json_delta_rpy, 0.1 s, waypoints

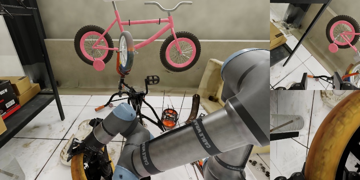R 281 167 193, 0 70 -72, -1 -72 -70, 54. L 444 283 736, 84 4 -55, 38 -76 52, 48. Camera -127 -11 705, 88 -15 -45, -17 -99 0

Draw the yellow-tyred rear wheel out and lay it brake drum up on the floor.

{"right": {"position": {"x": -0.3, "y": 15.1, "z": -9.7}, "rotation": {"roll": -1.4, "pitch": -0.2, "yaw": 0.0}, "grip": 0.16}, "left": {"position": {"x": -0.5, "y": 0.6, "z": 0.0}, "rotation": {"roll": -0.2, "pitch": 0.3, "yaw": 0.2}}}
